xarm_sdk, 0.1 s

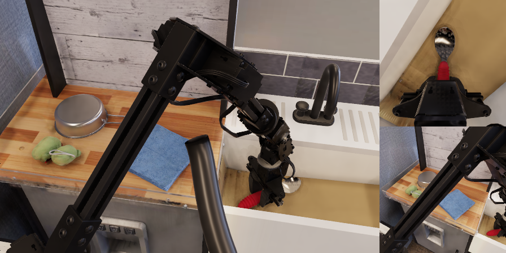R 295 -216 51, 1 -1 -100, -79 -61 0, 23. Camera -121 -158 618, 70 13 -70, 18 -98 0
arm.set_servo_cartesian([294.7, -215.7, 51.1, -180.0, -0.5, -52.4])
arm.set_gripper_position(376)

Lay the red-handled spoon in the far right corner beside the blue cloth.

arm.set_servo_cartesian([286.1, -212.9, 84.6, -180.5, 0.4, -52.7])
arm.set_gripper_position(201)
